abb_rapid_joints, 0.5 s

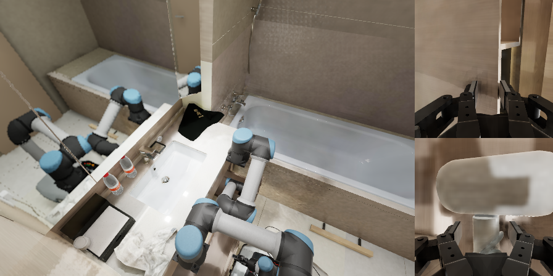R joints -86 34 107 -217 -106 -173, -73 -244 75, 29 -21 -93, -96 -1 -29, 60. L joints -357 -5 100 -125 -87 92, -222 169 239, 86 -1 -50, 50 -1 86, 29. Camera -164 482 1742, 29 -59 -75, -89 -45 0
T_ROB_R: MoveAbsJ [-86.0,33.8,107.2,-217.3,-106.0,-172.8], vmax, fine, tool0;
T_ROB_R: g_MoveTo 59.8;
T_ROB_L: MoveAbsJ [-356.7,-5.5,100.0,-124.8,-86.7,92.0], vmax, fine, tool0;
T_ROB_L: g_MoveTo 28.9;

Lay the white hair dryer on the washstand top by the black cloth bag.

T_ROB_R: MoveAbsJ [-85.5,33.4,107.6,-217.2,-106.1,-172.1], vmax, fine, tool0;
T_ROB_R: g_MoveTo 16.2;
T_ROB_L: g_MoveTo 29.1;
